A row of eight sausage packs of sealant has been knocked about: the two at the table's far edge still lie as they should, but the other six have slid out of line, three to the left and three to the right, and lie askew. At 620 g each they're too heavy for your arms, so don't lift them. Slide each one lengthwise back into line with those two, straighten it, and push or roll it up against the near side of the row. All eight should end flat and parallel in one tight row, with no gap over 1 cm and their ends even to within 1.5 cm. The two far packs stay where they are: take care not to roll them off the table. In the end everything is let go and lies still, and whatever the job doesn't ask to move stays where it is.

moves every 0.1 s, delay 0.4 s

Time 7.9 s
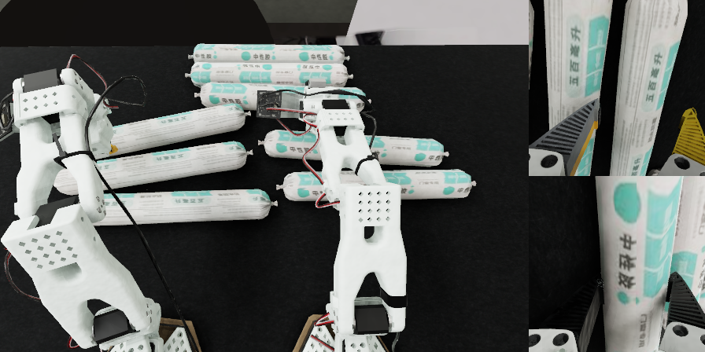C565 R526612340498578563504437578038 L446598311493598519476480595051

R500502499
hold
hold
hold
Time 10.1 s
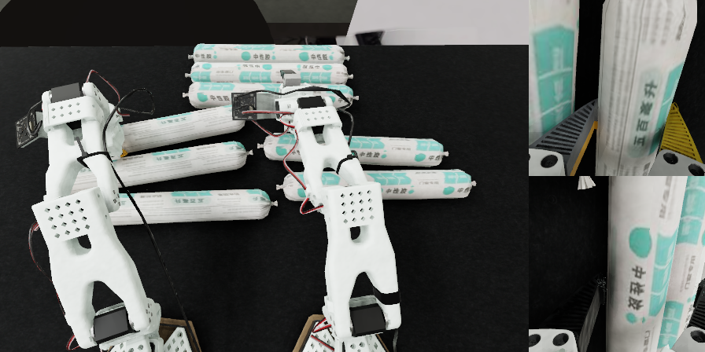C565 R516610338492579561497438579055 L445609316494598517476482596040

R538482489495507496500 L535502508501509500490
R539485490495507496495 L533502506502508499490
R543489483491508496495 L536502508504508499490
R539488488494508497500 L533502507503508499490
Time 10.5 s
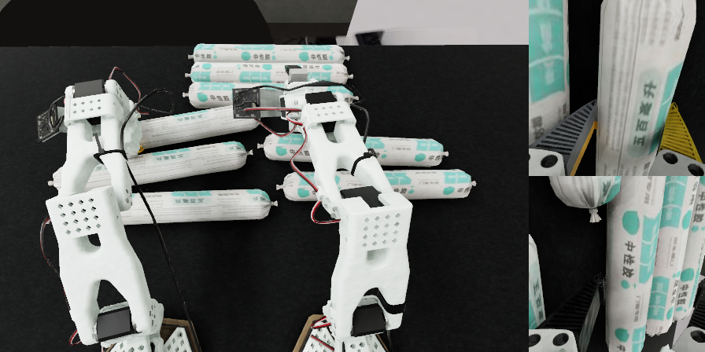C565 R519602331494582557497443582055 L455609319496598519482481597040

R538489487494508497500 L537502507504509499490
R542491483491508497500 L540502506504509499490
R539490488495509498500 L533502505503507499490
R537491487495509499500 L535503503503508499490
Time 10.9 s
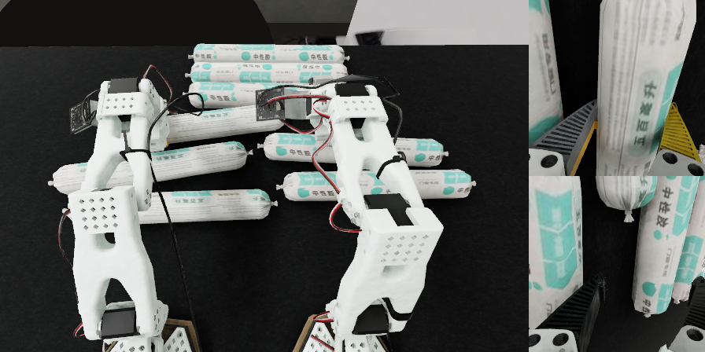C565 R527601325499589546496454589051 L463609321497598522487478597040

R538492484493508499500 L536503502504508498490
R538492486494509499500 L535502502504508498490
R533493489497509499500 L532502501503507498490
R529494491498508500500 L526504499502506499490
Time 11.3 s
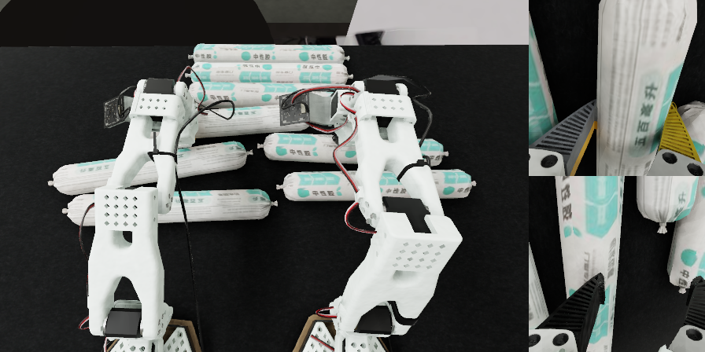C565 R535602318503595530497470595051 L473609324500596528493473596040

R527494492498508500500 L522503499502506499490
R525494494499507500500 L520502498501505499490
R523496494499507500500 L519502498500505499490
R520494496501507499500 L517502498500505500490
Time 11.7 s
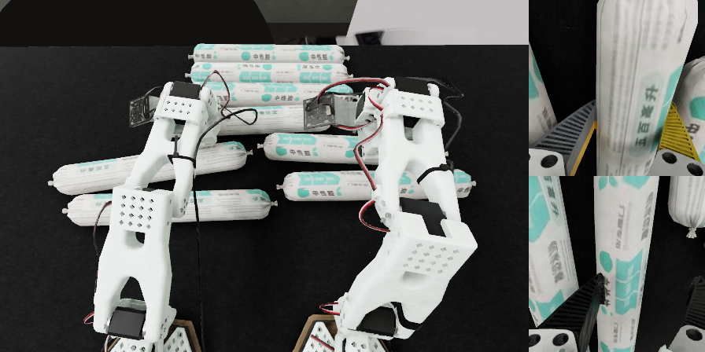C565 R543603312505598519501481598051 L481609325504594533496467594039

R519494496501506499500 L518503497500505500490
R521495495500506500500 L519503496500505499490
R522496494500507500500 L520503496500505499490
R520496495501507499500 L519502497501505499490
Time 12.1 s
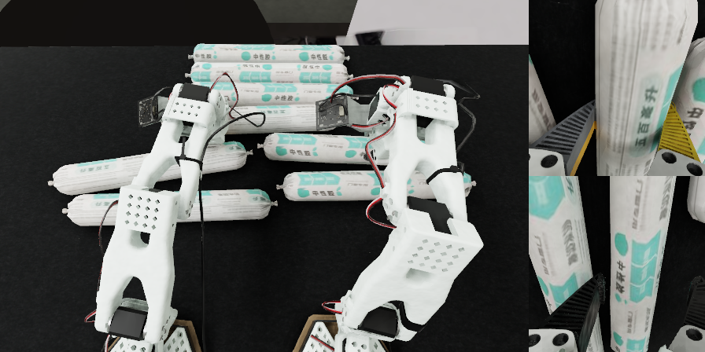C565 R546603310504599513503487599051 L484609326505593535498465594039

R517495497502506499500 L516502497500505500490
R516494498503505499500 L512502497500504500490
R516494498503506499500 L512503496499504500490
R516494498503506499500 L512502496499504500490
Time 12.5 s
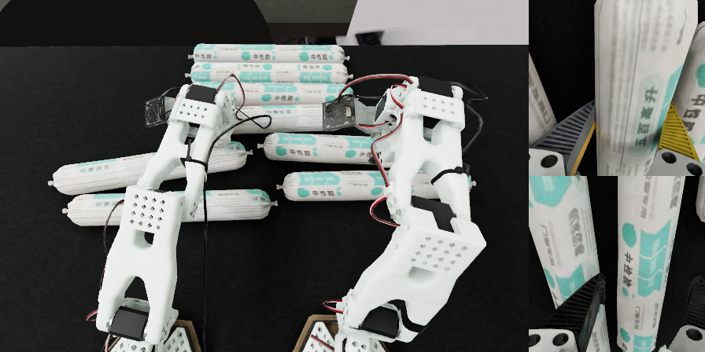C565 R548603308504599510504490599051 L487609326506593536498464593039

R516493499503506499500 L511502497500504500490
R511495499502504499500 L509503497499503500490
R506496499 L506501497
R504497500 L503501498
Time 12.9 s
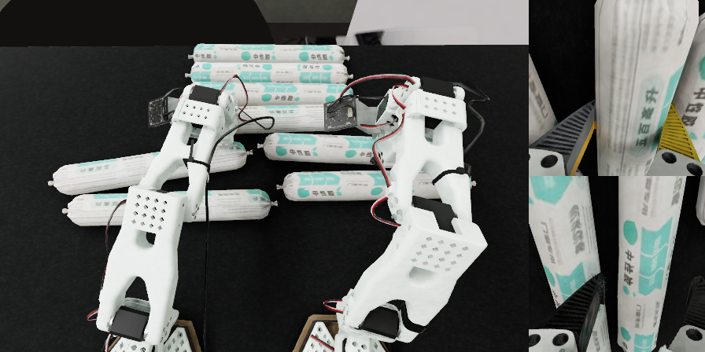C565 R549603308504599510505490599051 L488609326507593537499463593039

R502498500
hold
hold
hold
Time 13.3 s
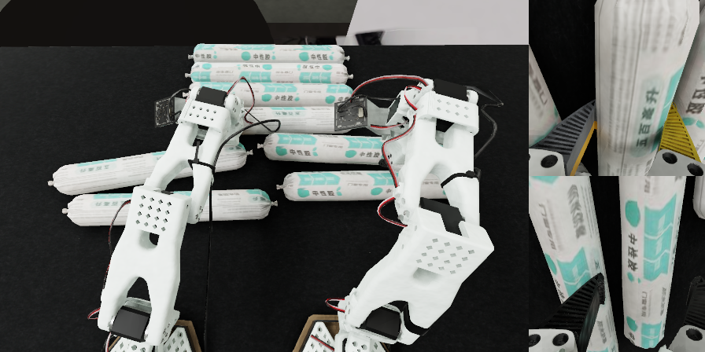C565 R552603307505599510509490599051 L490609326508592537501463593040

L498497498503501500514
L495494496505500499507
R501507503500499500500 L495487494508500498506
R502514505 L492480498513499497500
R502523506 L491488509510498498508
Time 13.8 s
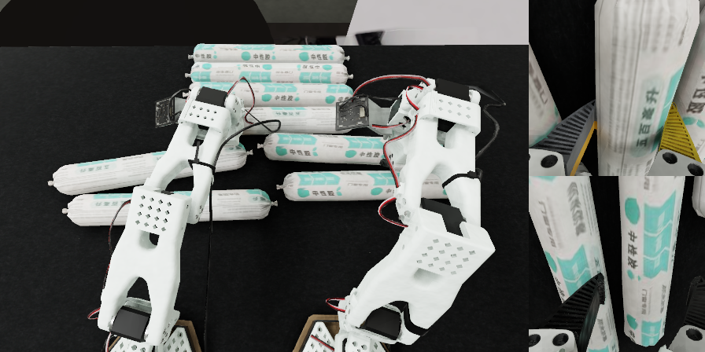C565 R552603307505599510509489599051 L491609326508592538501462592041

R501529507 L491494520506497499508
R500526505 L491495524505497500506
R500520504 L490496523505497500500
R499512503499499500474 L489495516504497500500
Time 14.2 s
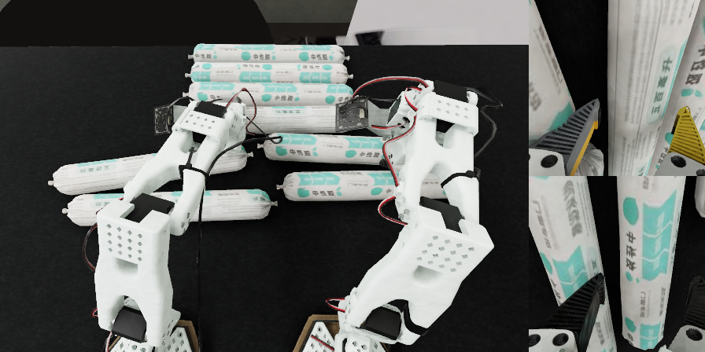C565 R553606309505599511508488599051 L492605324513586549502451587050

R500505503500499500474 L488495512504497500500
R494504503499499500483 L488492501503497499500
R490505502498498501487 L488488493503497499500
R483505506499497501488 L485482490502496499500
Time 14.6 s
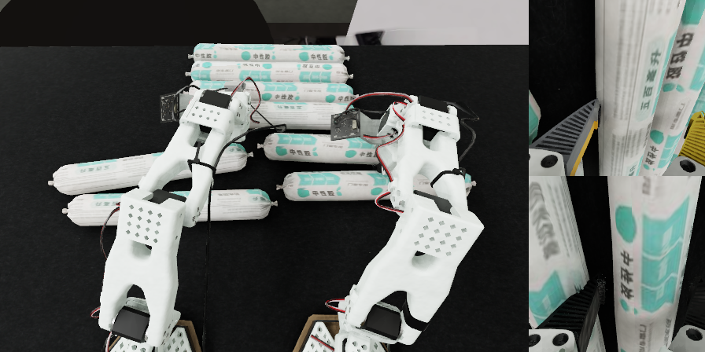C565 R553613311505599511508488599043 L494605329513586550504449586055

R475505510499495501489 L484477492502495499500
R467505508499495501489 L474480489499495502500
R462505503498494502490 L465485484495495505500
R469504499499495501490 L464490486495494504500
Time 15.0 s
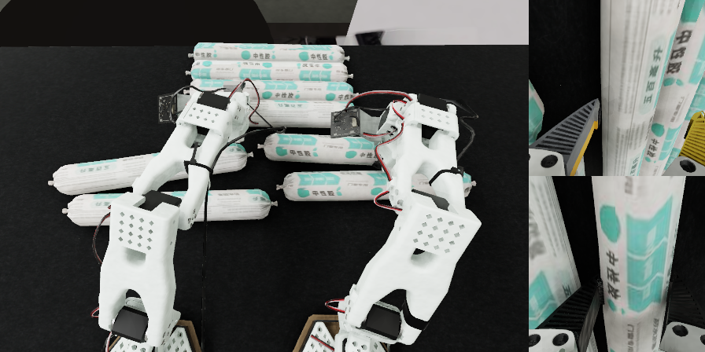C565 R553612312505599512508487599037 L493603326513585551504448586055

R470504498499496501490 L464492486495494504494
R467505497498496502490 L461495483492493505494
R464505498498495501490 L461495485494492504500
R463505497498494501490 L463496484494492503500
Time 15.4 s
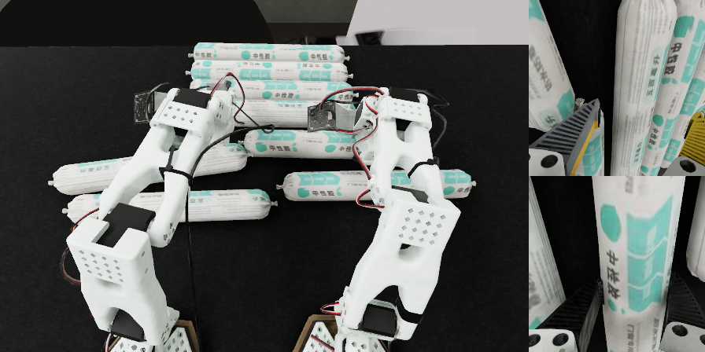C565 R543612314504599513504487599037 L486595320509587548504452587055

R463504497498494501490 L460497482492491503500
R467505496498494501490 L462497484493492503500
R471504497498495501490 L463499484493491502500
R475504497498496501490 L465500483493490501500
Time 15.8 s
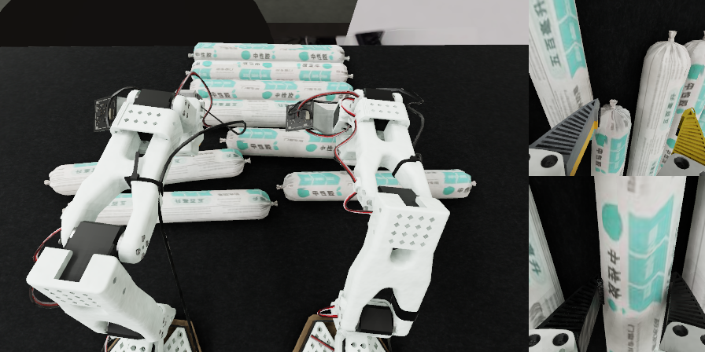C565 R536612315502599513506486599038 L477595313503592539503461592050

R477504497499496501490 L468499485495491501500
R483505497498497500490 L477498491498493501500
R485505497498497500490 L480499492498493500500
R486505497498497500490 L479499492497493500500
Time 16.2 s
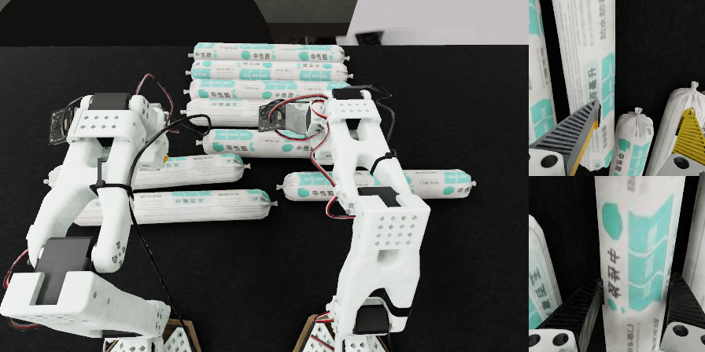C565 R527612315500599514503486599038 L466595306498596526498473596050

R486505496498497500490 L480499492498493500500
R487505496498497500490 L482499494499494500500
R488505496498497500490 L484499495499495500500
R489505496498497500490 L486498496500495500500
